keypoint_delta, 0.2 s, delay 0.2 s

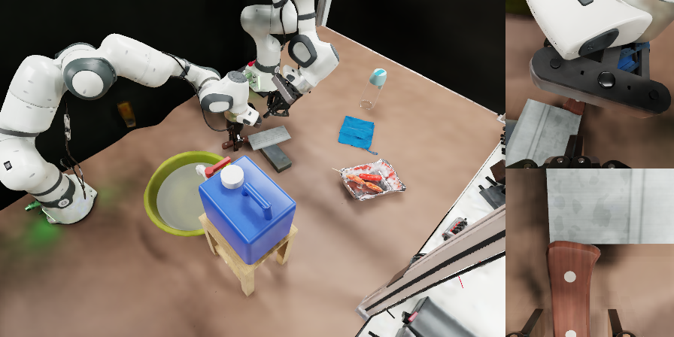R -85 980 801, -9 99 -4, 37 -1 -93, 53. L 56 854 852, -66 74 -13, -50 -31 81, 0. Camera 1004, 0 82 57, 100 0 0

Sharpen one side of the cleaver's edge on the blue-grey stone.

R498497500515499462485500537 L500500500502501497498498504
